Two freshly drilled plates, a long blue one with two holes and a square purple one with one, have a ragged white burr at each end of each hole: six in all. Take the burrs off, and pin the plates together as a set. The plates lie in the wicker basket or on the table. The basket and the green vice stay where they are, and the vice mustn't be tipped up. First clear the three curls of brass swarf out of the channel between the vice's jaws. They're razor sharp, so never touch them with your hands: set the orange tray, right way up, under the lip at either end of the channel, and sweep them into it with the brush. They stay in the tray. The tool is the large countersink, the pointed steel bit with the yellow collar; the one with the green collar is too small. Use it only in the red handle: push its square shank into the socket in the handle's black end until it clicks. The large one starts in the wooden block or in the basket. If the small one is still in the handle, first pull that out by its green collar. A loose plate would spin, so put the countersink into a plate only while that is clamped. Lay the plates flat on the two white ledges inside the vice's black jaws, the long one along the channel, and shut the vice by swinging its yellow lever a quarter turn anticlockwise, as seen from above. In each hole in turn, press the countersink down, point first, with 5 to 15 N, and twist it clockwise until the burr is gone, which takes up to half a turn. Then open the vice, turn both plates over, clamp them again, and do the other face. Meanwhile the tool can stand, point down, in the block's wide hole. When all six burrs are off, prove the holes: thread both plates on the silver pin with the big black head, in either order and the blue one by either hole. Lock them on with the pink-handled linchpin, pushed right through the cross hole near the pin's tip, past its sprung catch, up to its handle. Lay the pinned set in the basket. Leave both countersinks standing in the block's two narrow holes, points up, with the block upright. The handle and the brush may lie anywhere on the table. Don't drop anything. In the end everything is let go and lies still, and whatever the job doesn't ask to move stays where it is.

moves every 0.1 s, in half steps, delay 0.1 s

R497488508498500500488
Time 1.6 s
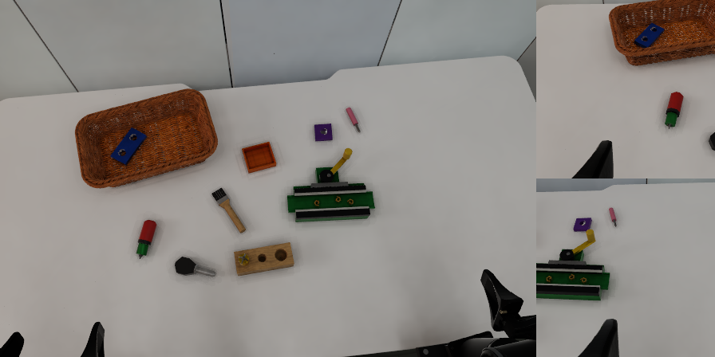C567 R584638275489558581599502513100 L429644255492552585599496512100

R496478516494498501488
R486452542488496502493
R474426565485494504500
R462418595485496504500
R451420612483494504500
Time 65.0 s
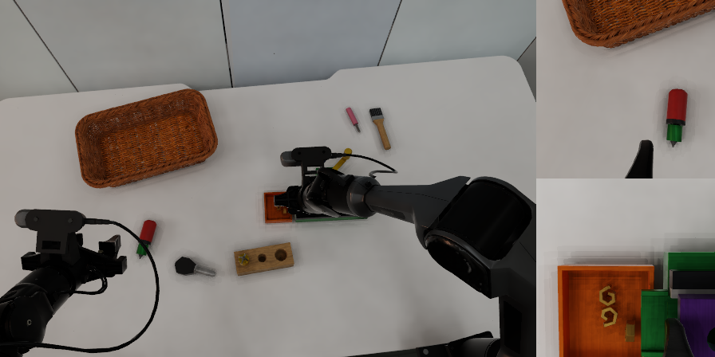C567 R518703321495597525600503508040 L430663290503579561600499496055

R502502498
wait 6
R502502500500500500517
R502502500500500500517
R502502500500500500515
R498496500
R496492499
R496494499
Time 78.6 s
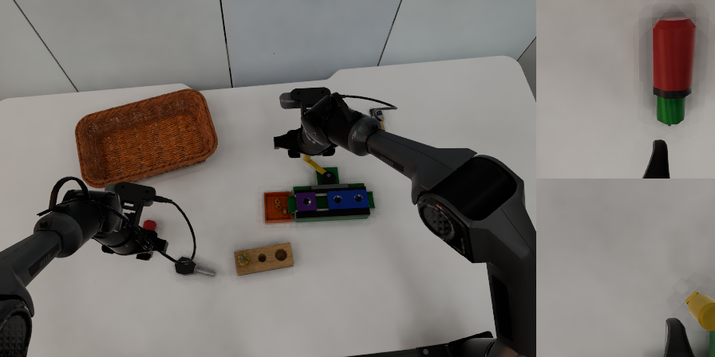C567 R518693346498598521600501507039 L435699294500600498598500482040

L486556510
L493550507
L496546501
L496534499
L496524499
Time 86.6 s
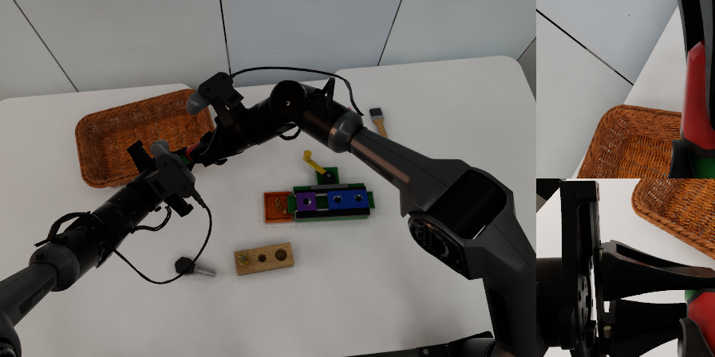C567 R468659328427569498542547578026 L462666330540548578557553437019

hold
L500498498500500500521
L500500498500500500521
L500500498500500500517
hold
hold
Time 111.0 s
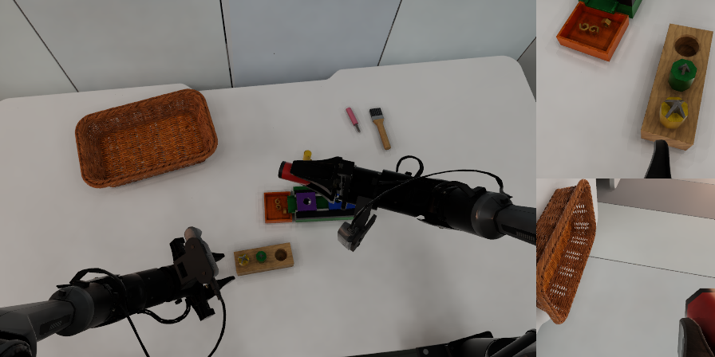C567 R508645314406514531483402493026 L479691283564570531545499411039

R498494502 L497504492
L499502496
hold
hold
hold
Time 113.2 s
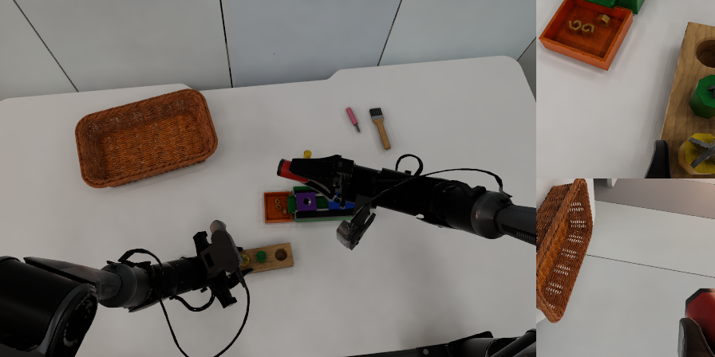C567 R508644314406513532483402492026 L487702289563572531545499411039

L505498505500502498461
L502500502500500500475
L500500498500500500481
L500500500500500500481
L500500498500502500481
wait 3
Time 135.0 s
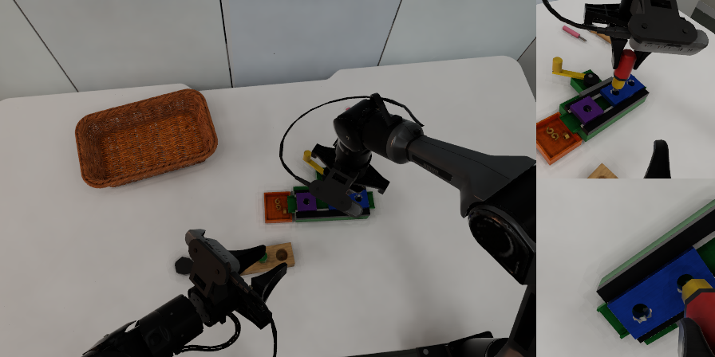C567 R535686322502600496415504552026 L501653281573539556568465436039

R506486499
R504486499
R504486499
R504486499
R504488499
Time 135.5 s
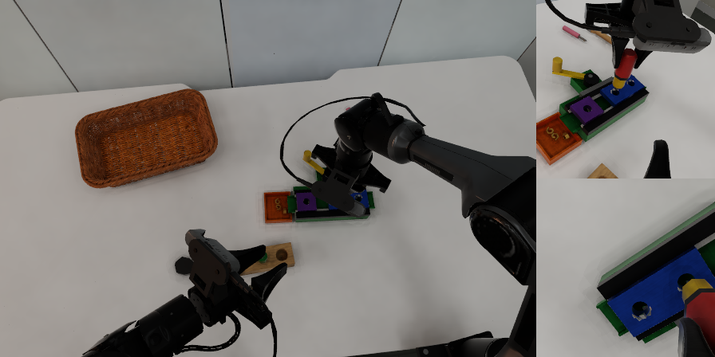C567 R535685322502600496414504550026 L501653281573539556568465436039

R504494499
R504498499
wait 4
R500502500
R500504500
R500512502
R500518502
R497524504
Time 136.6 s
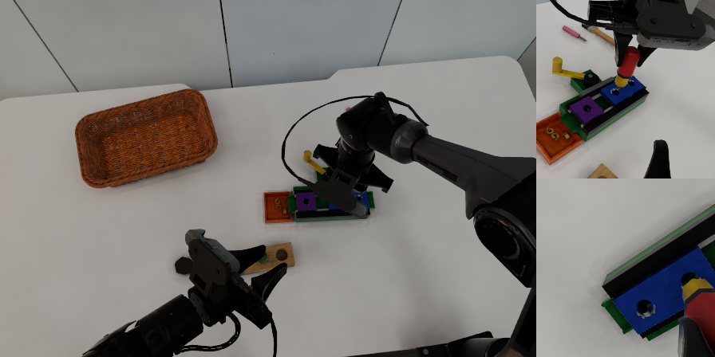C567 R536684322502600495414505550026 L501653281573539556568465436039

R497530506
R495534507
R495536507
R495534505
R497532506
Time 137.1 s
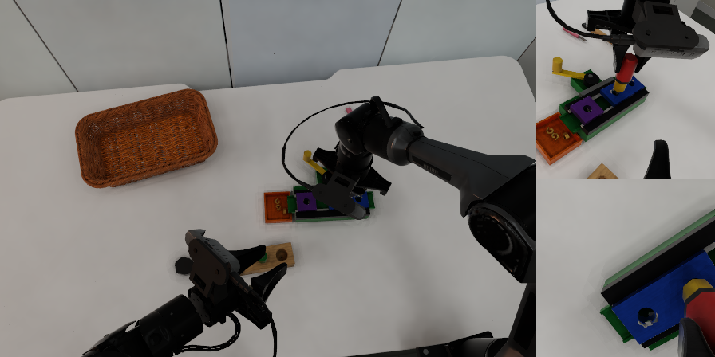C567 R536689322502600495414505550026 L501653281573539556568465436039

R497524506
R497518506
R497516504
R497514504
R499514504
R497514504
R498514502500512498490
R500512500500524498490
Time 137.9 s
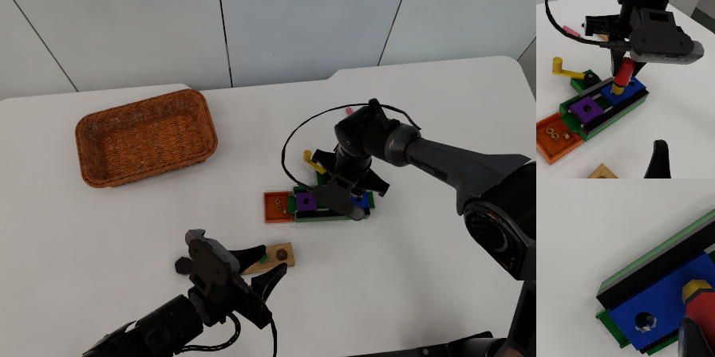C567 R536690322502600495415504552026 L501653281573539556568465436039

R500512498500564500490
R500512498498598502490
R500510498497628504490
R500510498497644504490
R499508496497652504490
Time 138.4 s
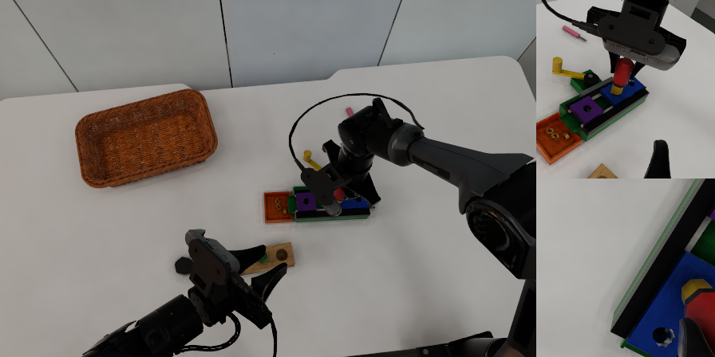C567 R536690322500600495463504593026 L501653281573539556568465436039

R499508496497654504490
R498508498497656506490
R496508497497656506490
R496508497497656506490
R494508497499654504490
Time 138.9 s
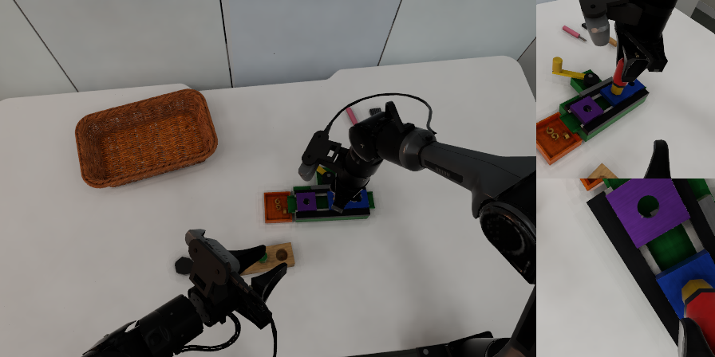C567 R535690321496600498563505578026 L501653281573539556568465436039

R494508499499650504490
R494508499499648504490
R494508501499642504490
R496508501500638502490
R496508501500636502490
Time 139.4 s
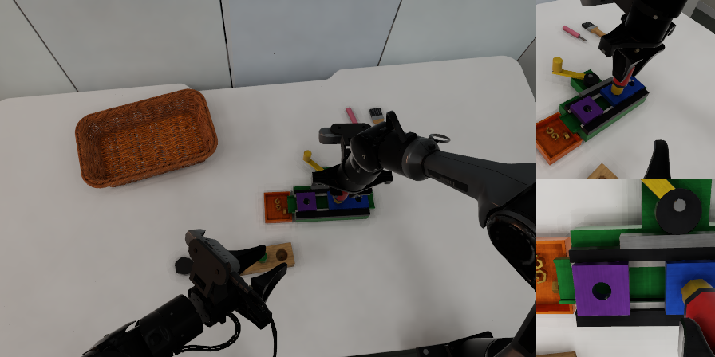C567 R535690321496600501600505494026 L501653281573539556568465436039

R496508501502636502490
R498508502502634502490
R500508502500634502490
R500510502500612502490
R500508502500592500490
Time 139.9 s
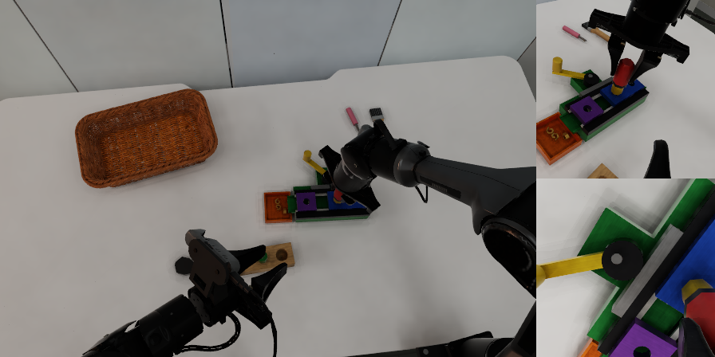C567 R534690322499600505546505411026 L501653281573539556568465436039

R500508502498554498490
R500508502498528498490
R500498500498510498490
R500490500
R500472500
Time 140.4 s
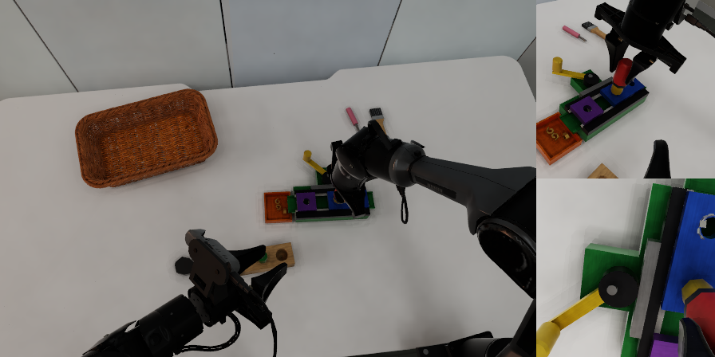C567 R534690322500600505523505403026 L501653281573539556568465436039

R500454502
R501450504500486498490
R499448506502472498490
R501462510503440496490
R502472512501412494490
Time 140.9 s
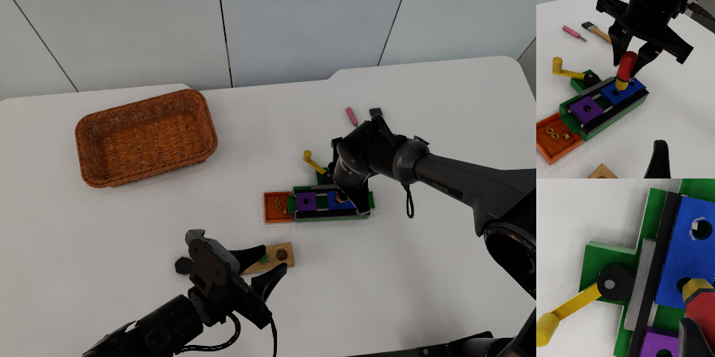C567 R535686321502600503531503405026 L501653281573539556568465436039

R504478515501390492490
R506478515501382492490
R504480513499378492490
R504480513499376492490
R504482513499376494490
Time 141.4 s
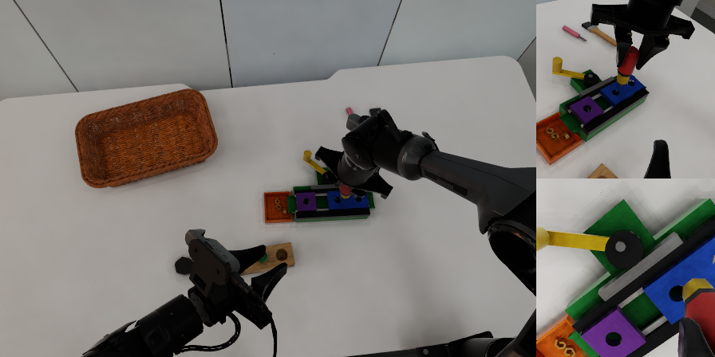C567 R537685323505600503591497459026 L501653281573539556568465436039

R504482511499376494490
R503482510499376496490
R503484508497376495490
R503484507497376495490
R503484505496376497490
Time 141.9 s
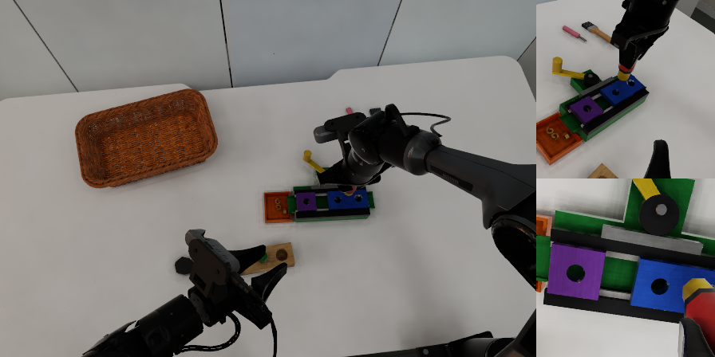C567 R539685323505600503594494535026 L501653281573539556568465436039

R506486503496376497490
R508486503496374497490
R508486503494374499490
R510486501494376499490
R510486501494376499490
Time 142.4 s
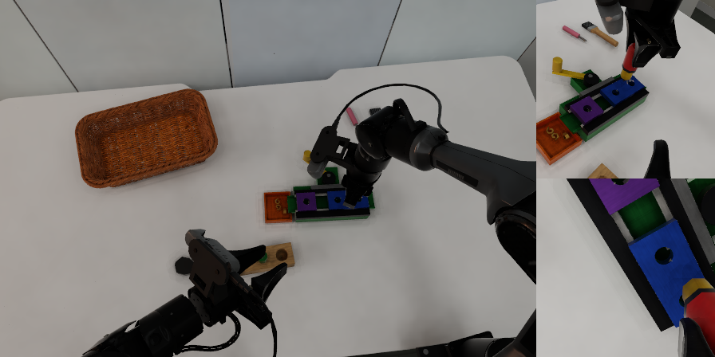C567 R541685323504600502534497594026 L501653281573539556568465436039

R510488499494376499490
R512488500494376501490
R514488500494376501490
R516490502494382501490
R516490502492390501490
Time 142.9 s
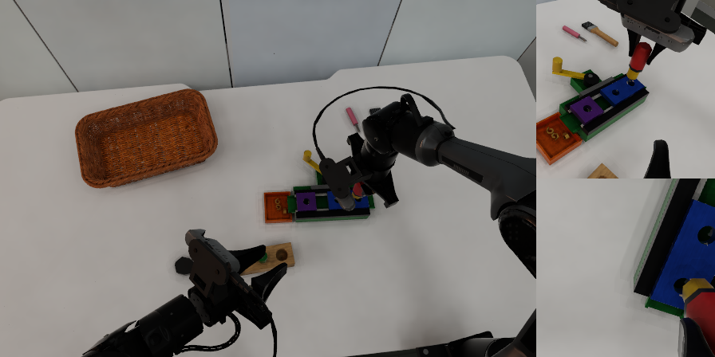C567 R545685322503600498445503583026 L501653281573539556568465436039

R510488503494420501490
R506488503496448501490
R502488502498476502490
R497488504500488502490
R497488504
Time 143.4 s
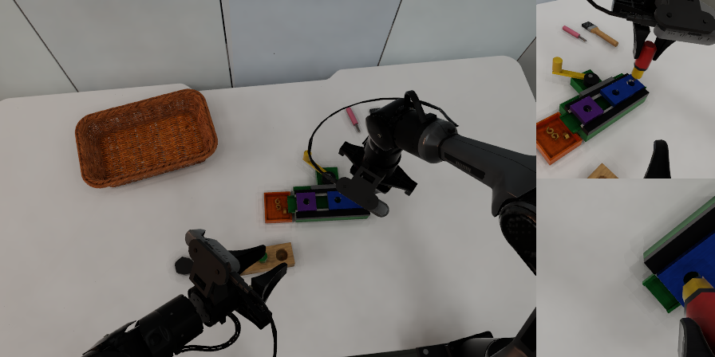C567 R547685322503600496419505558026 L501653281573539556568465435039

R497488504
R495488503
R495488503
R496490501
R498492500
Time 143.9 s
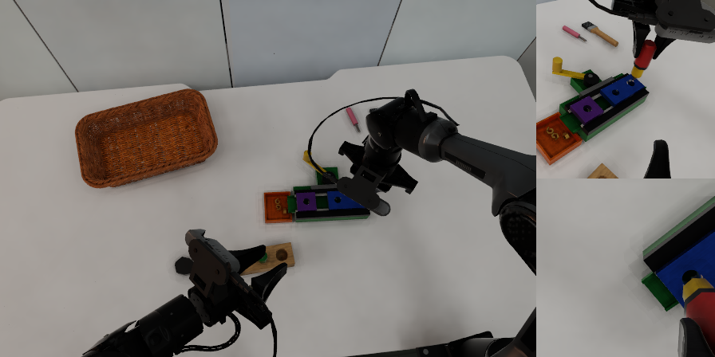C567 R547684323503600496418505557026 L501653281573539556568465435039

R498494500
R500496502
R500496502
hold
hold
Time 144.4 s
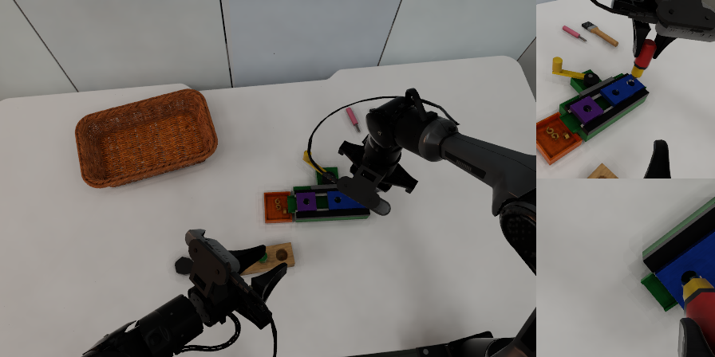C567 R547684323502600495418505557026 L501653281573539556568465435039

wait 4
R502502500498502502490
R502506502
R502508502
R502514502
R500518500
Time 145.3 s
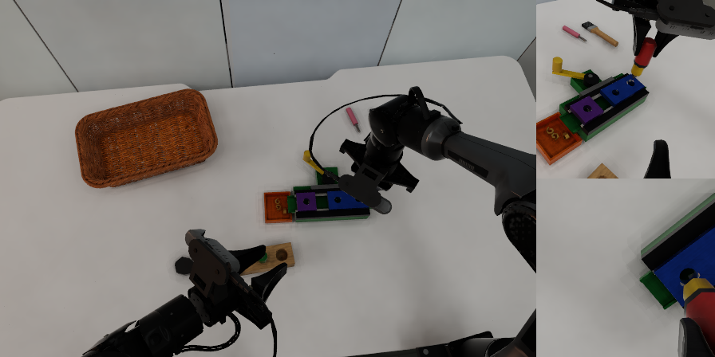C567 R547684323501600495418504557026 L501653281573539556568465435039

R500524502
R500530502
R498534502
R496536499
R496536497
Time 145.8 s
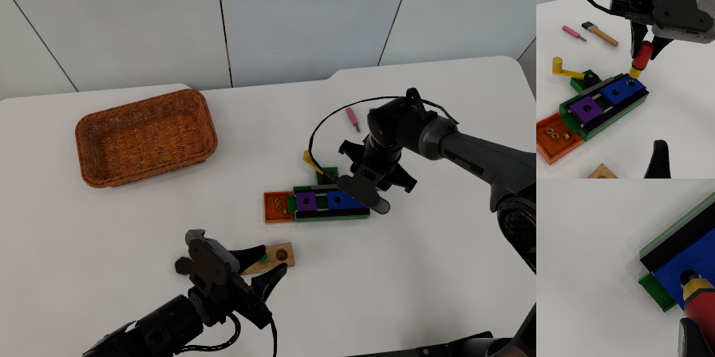C567 R547686324501600496418503558026 L501653281573539556568465435039

R499538496
R499532494
R499526494
R501526492
R503526492
R503526492
R503526492
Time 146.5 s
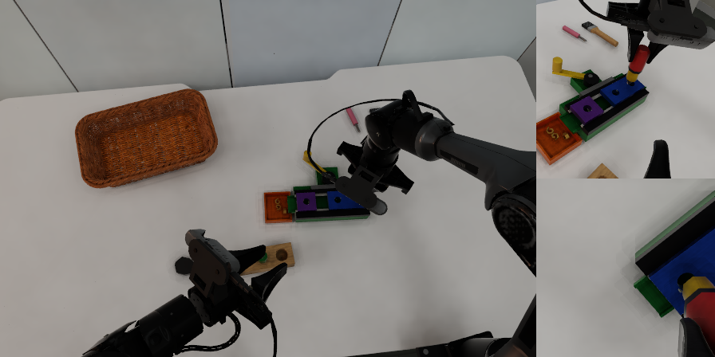C567 R546688324500600496418503558026 L501653281573539556568465435039

R503524492496504499490
R503520494498508500490
R503520494498540500490
R505520495498572502490
R505518495496610501490
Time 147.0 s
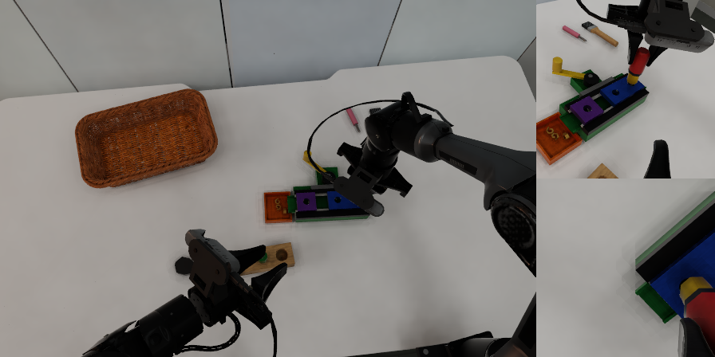C567 R546689323500600495424504565026 L501653281573539556568465435039

R502510498497634504490
R498508498497648504490
R499508496499652506490
R496508497499652506490
R496508497499652506490
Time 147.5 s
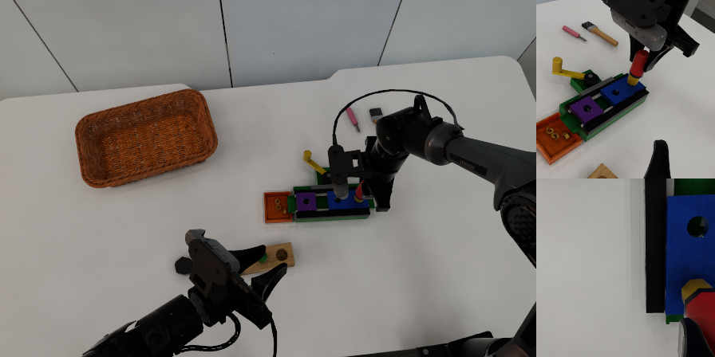C567 R547690322496600497516504599026 L501653281573539556568465435039

R494508499499652506490
R494508499499652504490
R494506501499648504490
R494508501499644504490
R493508503501640504490
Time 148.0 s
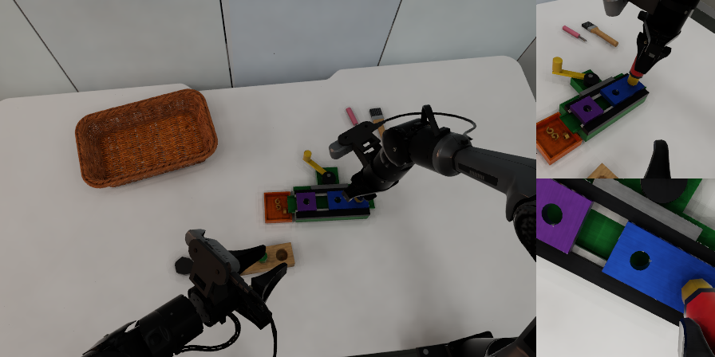C567 R546690322494600501589505545026 L501653281573539556568465435039

R493506503501636504490
R493506503502632502490
R495506505502630502490
R495508503502630502490
R497508506502630502490
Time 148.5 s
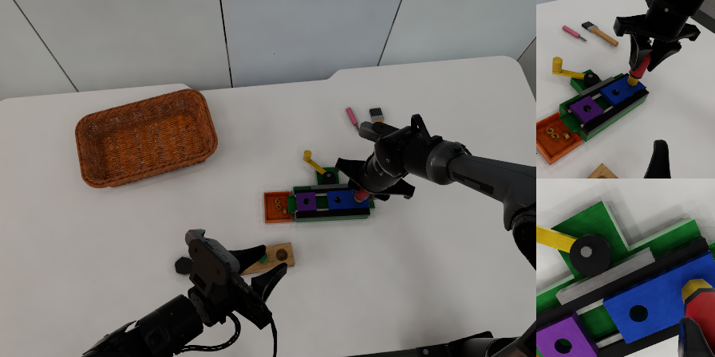C567 R545690322498600504588504454026 L501653281573539556568465435039

R497508506502626502490
R499508506500624502490
R499508504500596500490
R499508504498568500490
R499506504498534498490
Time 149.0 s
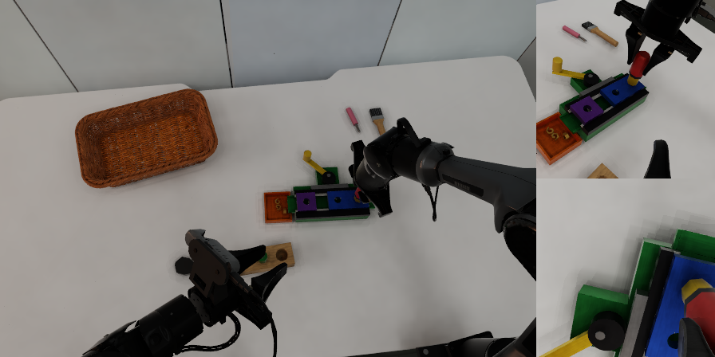C567 R545690322502600505522505403026 L501653281573539556568465435039

R502504502498516498490
R502490502
R500478502
R499462504
R500448502
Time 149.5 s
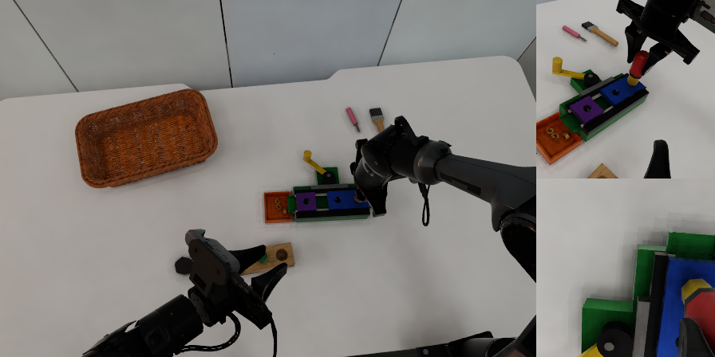C567 R545690322503600504515503401026 L501653281573539556568465435039

R499448504
R497456504
R495468503
R495476503
R495480503
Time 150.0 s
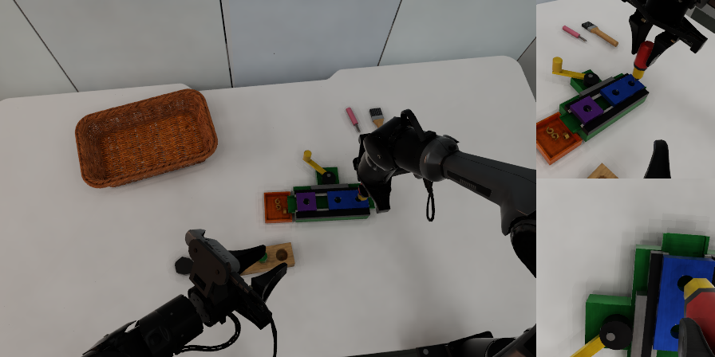C567 R546685322504600504515503401026 L501653281573539556568465435039

R495480505
R495480505
R495484503
R496492501
hold
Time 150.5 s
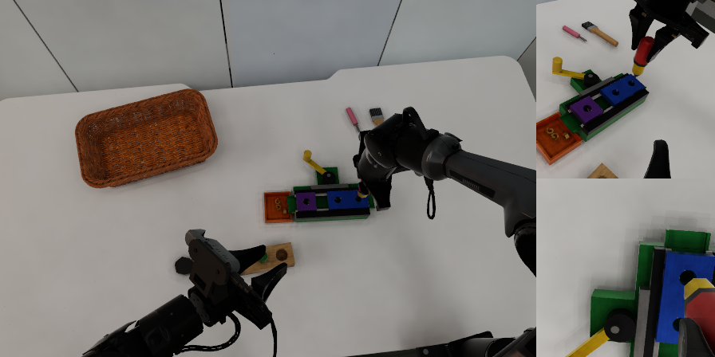C567 R545683323503600505515504401026 L501653281573539556568465435039

hold
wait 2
R489496494502486500490 L486502514499494504500
R477492491502472500490 L470504528501488506500
R449486476504438501490 L427510558503472519500
R426482465504412501490 L389514583504460527500
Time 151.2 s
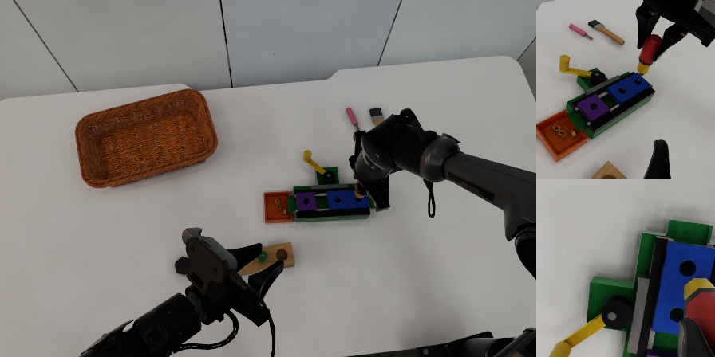C567 R542681322502600506529505404026 L497654284569541560572468439039

R410484452504392501490 L354518588501452536500
R405486444504382501490 L336518583496448538500
R404494437504378499490 L325520561488450539500
R405500434504376499490 L320522542482452538500
R407510428502376498490 L318524514473454532500
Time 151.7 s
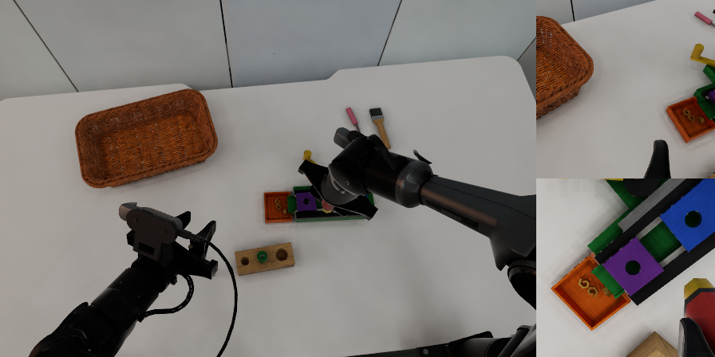C567 R525679311497600507585507448026 L468658298536556575593486466039

R410520424503376496490 L317526491469458532500
R418534423501384494490 L337522464464466523500
R428540423499392494490 L358518447462472513500
R450534444499422496490 L410510452471482504500
R469524463498450498490 L450504466482492499500
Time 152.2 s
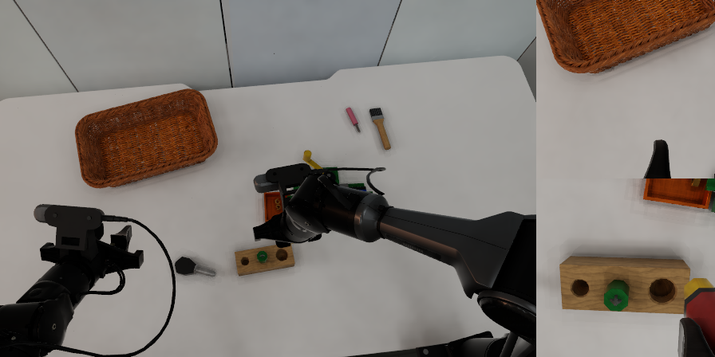C567 R508682296494600503596505528026 L434663293504576565600500494039

R486516484500478500490 L480498485492498499500
R494510497500492500490 L495496495
R498510502 L498494502
R500510500 L497494504
R500510502 L497494504
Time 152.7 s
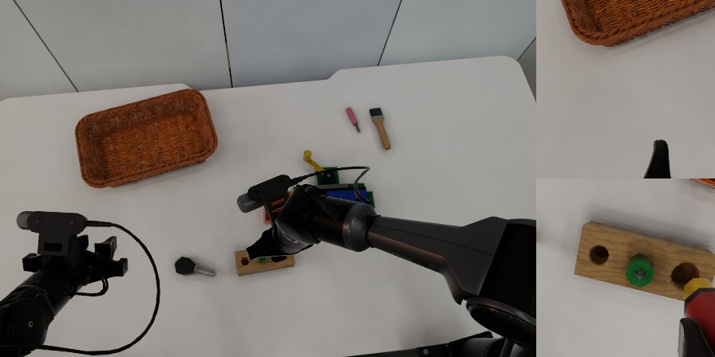C567 R505684292494600502590505542026 L430664290503579561600500496039

R500508502 L499494504
R500508500 L500496502
R500504502
hold
hold
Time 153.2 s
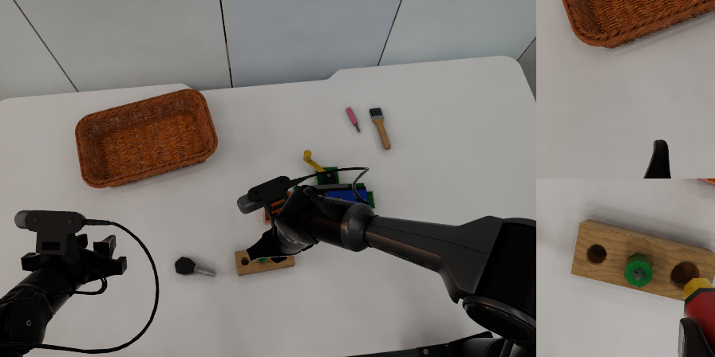C567 R506685292495600501590504542026 L429663290503579561600499496039

hold
R498502502
R498506502
R496510501
R496512501
R498520502
R500526502
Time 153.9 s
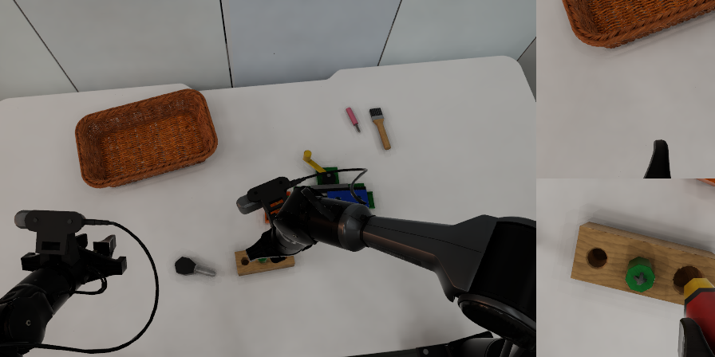C567 R505687292495600501590504542026 L429663290503579561600499496039

R500530500
R502534498
R507534497
R507534497
R507530497
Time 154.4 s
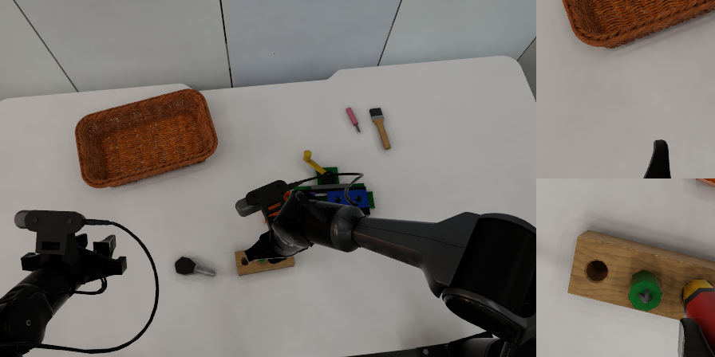C567 R504692293494600502590505543026 L429663290503579561600499496039

R507528497
R504524499
R504524499
R504522499
R504522499
R504522499
R502522498
R502522498
R504522499
R504522499
R502522498
R504522499
R504522499
R504522499
R502522498
R502522498
R504520499
R504518499
R504512499
R505504497
R505500497
R505494497
R505494497
R505494497
R505494497
R507494497
R507494497
R507494497
